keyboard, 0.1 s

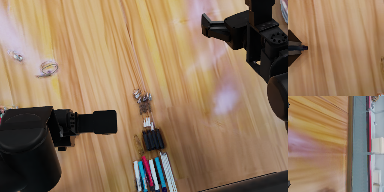R 180 755 348, -29 59 75, 94 3 35, 107. L -179 858 76, 0 100 0, 7 0 -100, 8. Camera 878, 0 98 19, 100 0 0

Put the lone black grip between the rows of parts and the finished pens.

L> f2 x8
